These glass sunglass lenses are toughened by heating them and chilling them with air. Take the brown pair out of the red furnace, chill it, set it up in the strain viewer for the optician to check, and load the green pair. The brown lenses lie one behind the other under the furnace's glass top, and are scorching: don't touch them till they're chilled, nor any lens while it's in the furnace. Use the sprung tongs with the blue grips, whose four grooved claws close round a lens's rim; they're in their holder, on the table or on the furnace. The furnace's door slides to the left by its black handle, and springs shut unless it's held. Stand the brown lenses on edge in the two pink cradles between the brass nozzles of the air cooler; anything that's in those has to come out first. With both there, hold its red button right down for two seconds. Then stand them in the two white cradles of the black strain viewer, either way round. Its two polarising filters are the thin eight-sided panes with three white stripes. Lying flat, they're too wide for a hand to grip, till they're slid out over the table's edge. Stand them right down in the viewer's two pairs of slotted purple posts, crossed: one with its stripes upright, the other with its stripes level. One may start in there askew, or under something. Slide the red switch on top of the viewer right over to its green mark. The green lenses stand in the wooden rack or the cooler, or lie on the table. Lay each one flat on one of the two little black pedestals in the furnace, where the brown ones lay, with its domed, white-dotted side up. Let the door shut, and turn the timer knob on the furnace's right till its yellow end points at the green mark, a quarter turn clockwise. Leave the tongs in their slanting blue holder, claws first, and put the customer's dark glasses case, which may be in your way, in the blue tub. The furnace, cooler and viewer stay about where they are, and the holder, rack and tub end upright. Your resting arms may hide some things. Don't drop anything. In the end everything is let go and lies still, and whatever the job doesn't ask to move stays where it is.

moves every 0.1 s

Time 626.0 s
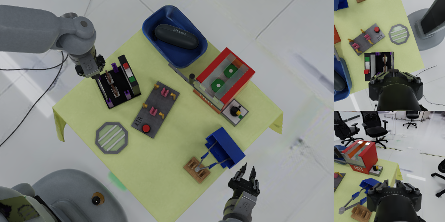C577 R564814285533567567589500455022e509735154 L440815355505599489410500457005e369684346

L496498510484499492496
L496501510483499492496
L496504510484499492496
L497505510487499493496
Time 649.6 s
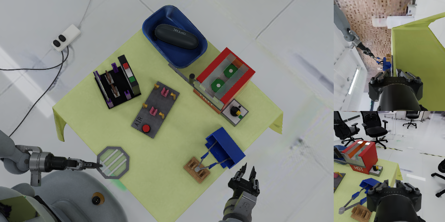C577 R564814285533567567589500455022e509735154 L441859286600500493500600499013e322789331

L501500500500500500479
L501500500500500500495
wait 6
L501481508498501504496
L503462516496501508496
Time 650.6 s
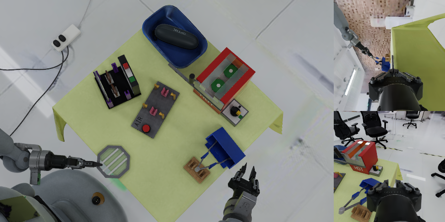C577 R564814285533567567589500455022e509735154 L441856289600505493495600498005e321784334

L505454526493501511496
L508456525489503512496
L509459530489503513496
L510460532490502513496
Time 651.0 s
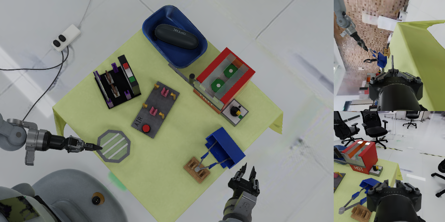C577 R564814285533567567589500455022e509735154 L443843302596525488473595484005e312762344

L510459531490502513496
L509460532490503514496
L510460533491503513496
L510461534491502513496
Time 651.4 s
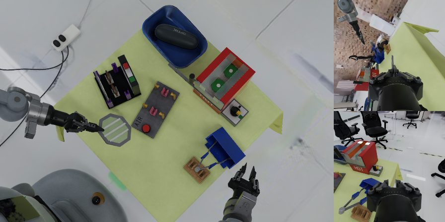C577 R564814285533567567589500455022e509735154 L446830315587544479451582471005e306745345

L509463534491502514496
L510462537492503513496
L510464539492502513496
L509467542492501514496
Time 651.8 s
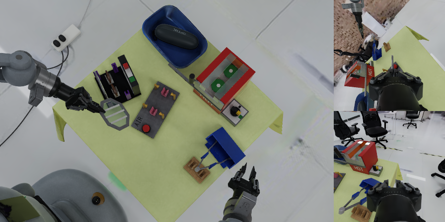C577 R564814285533567567589500455022e509735154 L448817328574559468433564462005e307741346

L510466540492502514496
L510467542492502514496
L511468544492501514496e537518517
L510469544491500515496e544516518
